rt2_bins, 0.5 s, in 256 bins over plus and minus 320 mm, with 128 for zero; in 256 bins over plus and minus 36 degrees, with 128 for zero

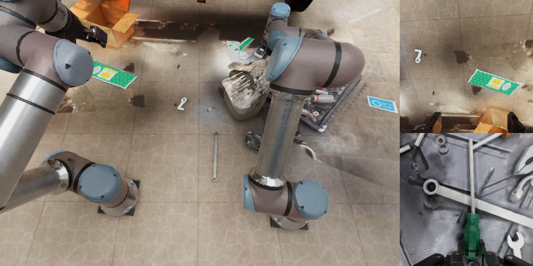R 721 -260 28, 0 0 -100, -91 -42 0, 21. L 379 388 418, 47 0 -88, -1 100 0, 88. Camera -172 10 935, 46 2 -89, 7 -100 1

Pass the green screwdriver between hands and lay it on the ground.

0 126 130 156 126 120 124 255 125 102 105 70 138 132 41
